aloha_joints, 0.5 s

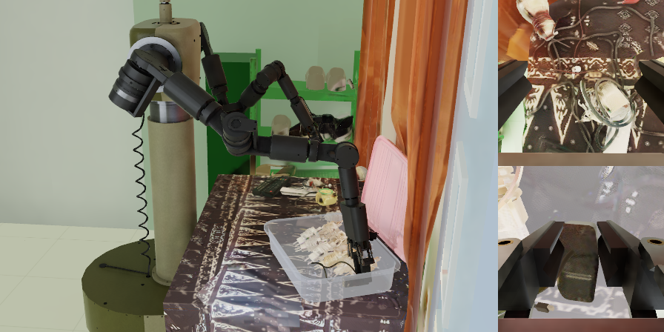R joints -32 68 56 -35 29 75 -18, 679 -498 36, 19 -18 -96, 31 -92 24, 27. L joints -109 -108 135 -105 22 108 -37, 582 200 167, 51 0 -86, 0 -100 0, 78. Torso joints 48. Base. Camera 494 -1929 864, -8 94 -34, 100 9 0
[-1.906, -1.883, 2.352, -1.836, 0.378, 1.889, -0.643, 1.00, -0.566, 1.185, 0.978, -0.609, 0.506, 1.305, -0.322, 0.34, 0.048, 0.000, 0.000, 0.000]

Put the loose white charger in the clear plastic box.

[-1.906, -1.883, 2.352, -1.836, 0.378, 1.889, -0.643, 1.00, -0.566, 1.186, 0.978, -0.609, 0.506, 1.304, -0.322, 0.53, 0.048, 0.000, 0.000, 0.000]
